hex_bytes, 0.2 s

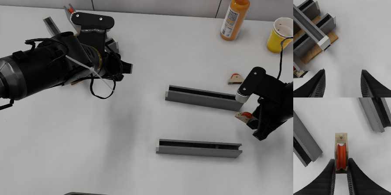R 245 588 253, -21 98 8, 59 6 80, 13. L -93 525 364, 12 84 53, 98 -2 -19, 42. Camera 687, 0 88 47, 100 0 0

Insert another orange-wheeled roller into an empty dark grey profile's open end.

6D57717CB8668006F2FFF7AA8DE7C974E806912940
